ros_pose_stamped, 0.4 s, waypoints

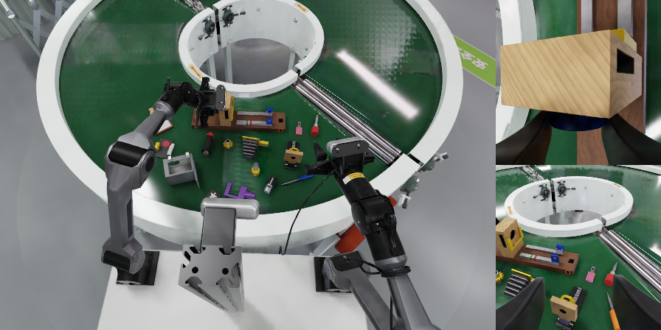R 254 -227 293, 91 23 -35, 25 -97 2, 53. L 526 97 97, 46 -35 -82, -87 0 -49, 40. Camera -145 -39 921, 47 1 -88, 4 -100 1
right_pose: {position: {x: 0.2536, y: -0.2268, z: 0.2933}, orientation: {x: -0.815, y: -0.110, z: -0.565, w: 0.062}}
right_gripper: {position: 0.0530}
left_pose: {position: {x: 0.5265, y: 0.0974, z: 0.0967}, orientation: {x: -0.641, y: 0.705, z: -0.298, w: 0.058}}
left_gripper: {position: 0.0399}

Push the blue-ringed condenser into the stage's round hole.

right_pose: {position: {x: 0.2536, y: -0.2267, z: 0.2935}, orientation: {x: -0.815, y: -0.110, z: -0.566, w: 0.062}}
right_gripper: {position: 0.0544}
left_pose: {position: {x: 0.5265, y: 0.0967, z: 0.0966}, orientation: {x: -0.641, y: 0.705, z: -0.298, w: 0.058}}
left_gripper: {position: 0.0300}
